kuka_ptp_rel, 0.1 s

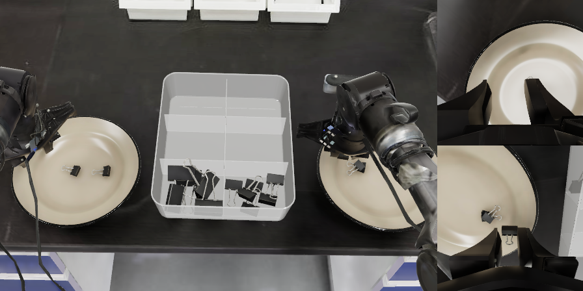R joints 17 126 -109 -8 68 29, 475 -195 98, 25 -10 -96, 18 98 -5, 17. L joints -1 118 -99 9 67 -45, 451 336 106, 17 15 -97, 67 -75 0, 31. Camera 3 18 853, 53 1 -84, 2 -100 1

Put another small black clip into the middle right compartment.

R: PTP_REL {A1 1.25, A2 1.55, A3 -3.50, A4 1.51, A5 -0.58, A6 -2.39}
R: GRIP(13.2)
L: PTP_REL {A1 -2.49, A2 0.62, A3 -0.42, A4 1.67, A5 0.49, A6 -8.22}
L: GRIP(38.9)
